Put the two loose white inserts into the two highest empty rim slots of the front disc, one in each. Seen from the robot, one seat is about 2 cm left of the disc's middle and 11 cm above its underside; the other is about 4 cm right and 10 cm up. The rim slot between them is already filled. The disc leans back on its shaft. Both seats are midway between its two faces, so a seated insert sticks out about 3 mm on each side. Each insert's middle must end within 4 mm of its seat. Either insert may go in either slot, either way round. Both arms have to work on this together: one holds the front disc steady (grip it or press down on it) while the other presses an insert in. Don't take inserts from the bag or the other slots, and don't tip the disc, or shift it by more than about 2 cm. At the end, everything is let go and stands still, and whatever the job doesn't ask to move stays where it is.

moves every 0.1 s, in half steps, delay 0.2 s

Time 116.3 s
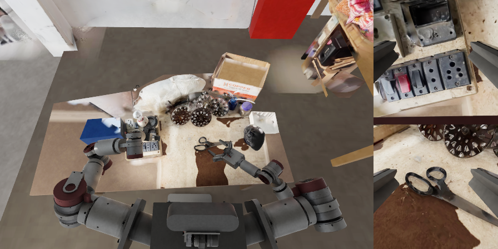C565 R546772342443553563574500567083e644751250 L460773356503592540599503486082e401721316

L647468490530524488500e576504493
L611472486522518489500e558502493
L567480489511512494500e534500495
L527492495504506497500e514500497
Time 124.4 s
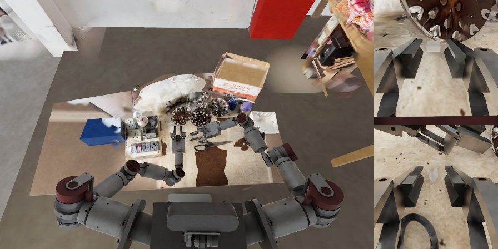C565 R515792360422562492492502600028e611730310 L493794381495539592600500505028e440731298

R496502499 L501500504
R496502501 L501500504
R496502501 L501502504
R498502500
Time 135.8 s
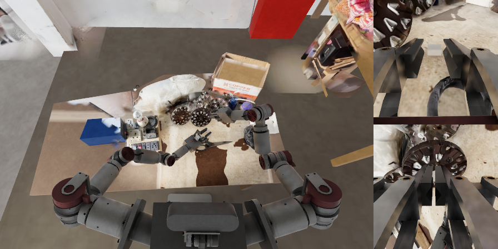C565 R544763387456580541566560454003e607731306 L544794373566537565570499429032e434722311

hold
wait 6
R501502504 L492496491
R501504506 L485490485
R501502506 L486492491
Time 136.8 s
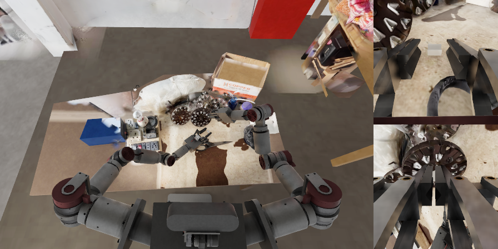C565 R544763387456580541566560454003e607731306 L544793373566537565570499429033e434722311

R501502504 L484490493
R501502506502500498500 L482488489
R501502506 L486490491
R501500504 L489484496502500502500
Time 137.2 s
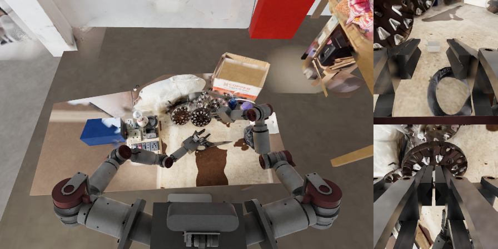C565 R544764388456580541566560454003e607731306 L541792370566537565570499429033e430721313

R501502504 L489476498505500505500
R499502504 L488472500507498505500
L488472500507498503500
R500500502 L492480500
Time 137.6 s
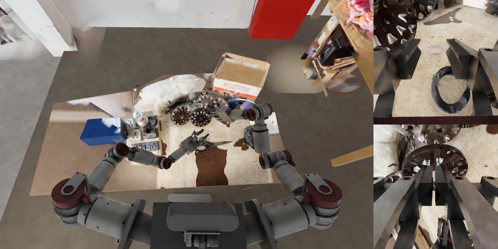C565 R544764389457580541566560454003e607731307 L539788369566537566570503429033e427719316

R501502504 L487482507512498510500
R501504506 L482480512524498520500
R501502506e487496498 L487486509517498513500
R501502506500498498500e488496500 L489490508519496513500
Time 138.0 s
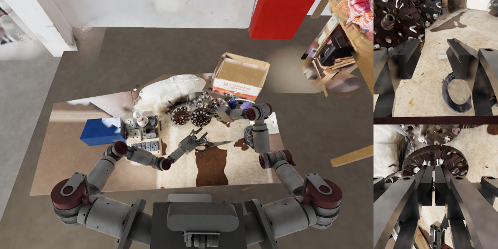C565 R544765389457580541566560454003e607730307 L535783370561535571570517431033e427718317

R497504505 L484490511527496521500
R500504508 L484490511529498523500
R500504508 L484490513529498521500
R501502504 L491494506517498513500
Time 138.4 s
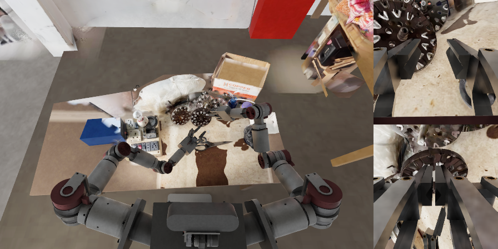C565 R544765391457581541567559455003e606730307 L532781372556530577568537437033e431718316

R501500504502500498500 L493496505514498509500
R499502504 L490494512519498513500
R499502506 L492494510519498515500
R501502504 L494494509517498513500
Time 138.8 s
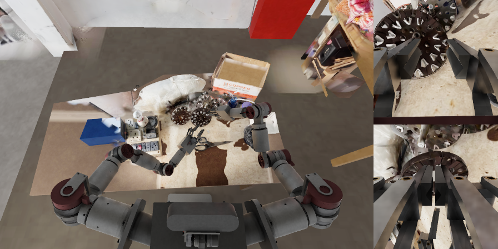C565 R544766392458581541567559455003e606729307 L530779374552525581565551443033e434718314

R501502504 L496496511512498510500
R501502504 L498496511510500508500
L498496509510500508500
R500500502 L498496509509498506500
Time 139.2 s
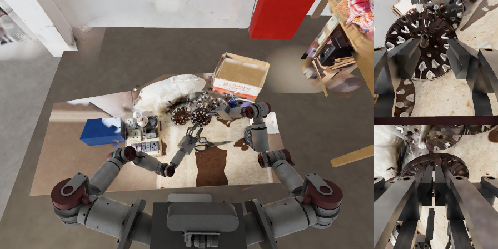C565 R544766393458581541567558455003e605729308 L529778377549520585560563450033e437720312

R500500502500498498500 L499496506507498505500
R500500502e487496498 L501500504505500503500
R500500502e489498496 L501500506e495510495
L501500506502500502500
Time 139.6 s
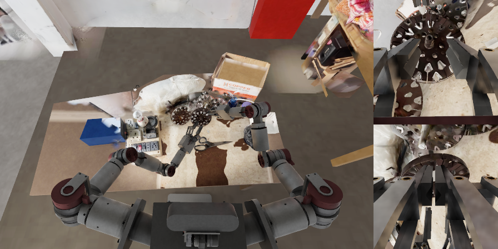C565 R544766393458581542568558456003e605729308 L528777379548517586558568454033e438720311

R500502502 L501502504
L501500506502500502500
L501498506
L501498504
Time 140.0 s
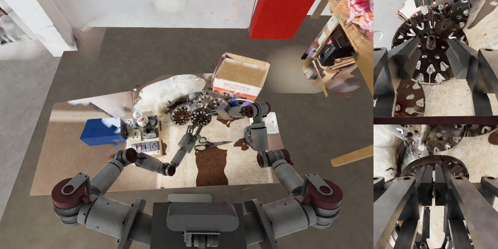C565 R544767393458581541568558455003e604729308 L529777380547516587557569456033e438721310

L503500504502500502500
L503500504
L503498504
R500502502 L501500504
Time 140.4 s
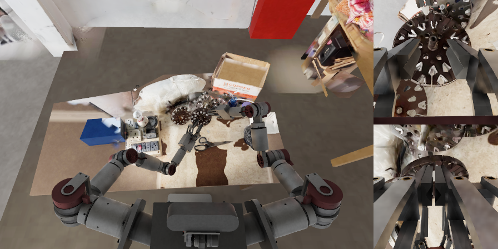C565 R544767393458581541568558455003e604729308 L529777381547515587556570457033e439721310

L501498506502500502500
L501498504
L503500504
Re489500496 L501500504500500502500
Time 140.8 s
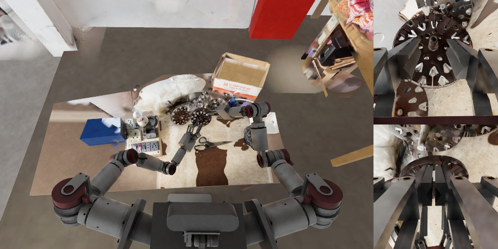C565 R544767393458581541569558455003e604728308 L529777382547515587556571457033e439721309

Re489500496
Le497508494
Le497508494
hold
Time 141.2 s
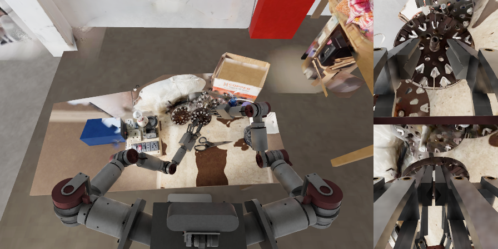C565 R544766394458581541568558456003e603728307 L530776382547515587555572458033e439721309

hold
hold
hold
R498500500 L503500506
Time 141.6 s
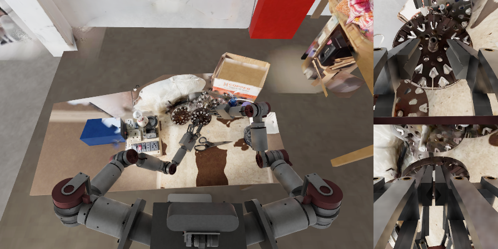C565 R544766394458581541568558456003e603728307 L529777382547515587555572457033e439722309

R498502502 L506502509
R498502502500502500500 L506502509
R498502500 L505502507
R498502500498500502500 L504500507
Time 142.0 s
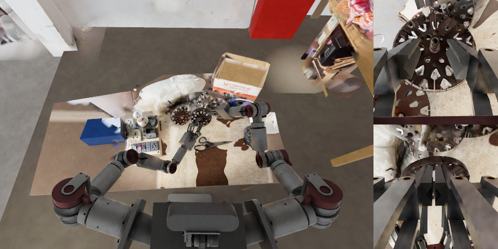C565 R544767394459581541568558455003e603728307 L530777384547515587555572458033e439722309

L503500506
R498502502 L503502504
L505502503
R498502500498502500500 L505500505
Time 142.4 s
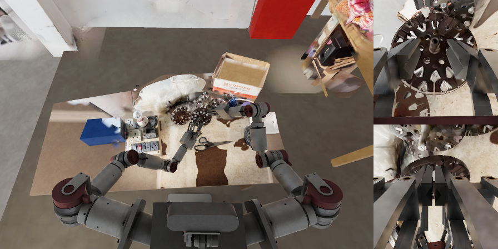C565 R544767394458581541568558455003e602728307 L530777385547515587555572458033e440722308

L503500504
L503500504e502508491
L503502504e502510489
L503504504
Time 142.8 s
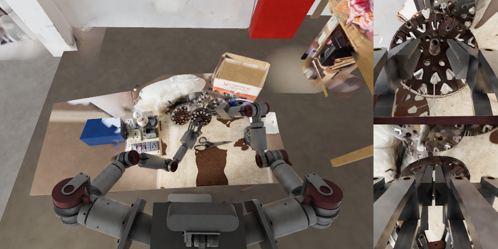C565 R544768394458581541567558454003e602728307 L531777386547515587555572458033e440722308

R498502500 L503502504
Re489500494 L503500504
R498502500500502502500e489500494 L503500504500498500500
L503500504
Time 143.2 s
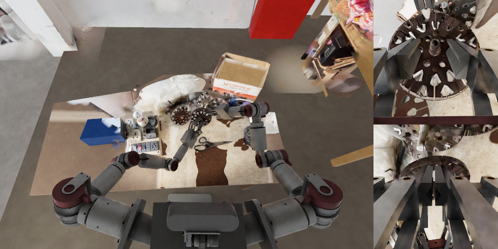C565 R544768394458581541567558454003e602728307 L532777387547515587555572458033e441723307

L502502502
L503502504
L502500502500500500495
L502500500500500500495
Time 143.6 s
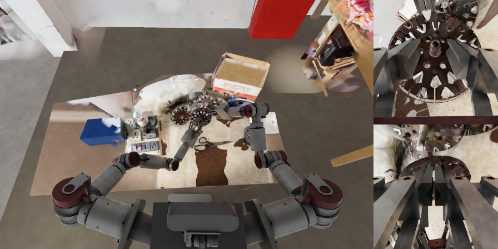C565 R543768394458581541567558453003e601728307 L532777388546515587556572458033e442723306

L500500500500500500491
L500500500500500500491
L500500500500500500491
L500500500500500500491
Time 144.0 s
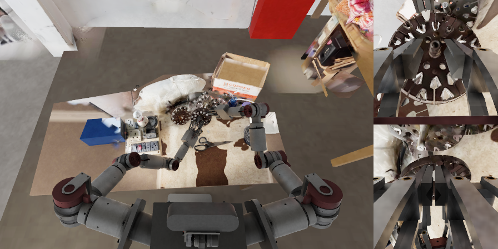C565 R543768394458581541566558453003e601728306 L532777388546515587556572458025e442723306

L500500500500500500491
L500500500500500500492
L500500500500500500494
L500500500500500500495
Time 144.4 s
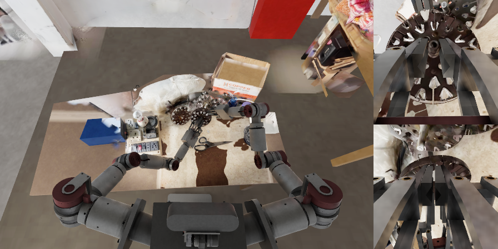C565 R543768394458581541566558453003e601728306 L532778388546515587555572458014e442723306

L500500500500500500495
L500500500500500500495
L500500500500500500506
hold
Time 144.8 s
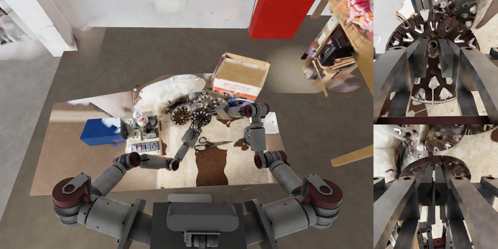C565 R543768394458581541566558453003e601728306 L532778388546515587555572458013e442723306

hold
hold
R498500502502498498500
R498498502507496493500
R498496502509496492500
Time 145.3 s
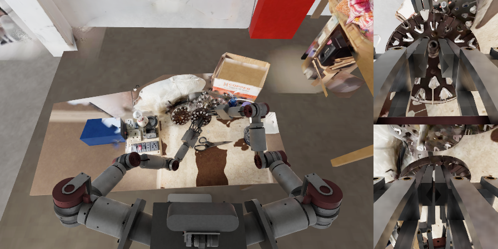C565 R543768394458581541567558453002e601728306 L532778388546515587555572458013e442723306

R498496500507494495500
hold
hold
hold
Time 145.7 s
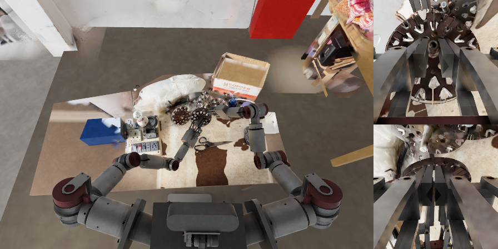C565 R543767395460581544570557458002e600729306 L532778388546515587555572458013e442723306

hold
R498502502
R498504502
R499504504502502500500
R500504502
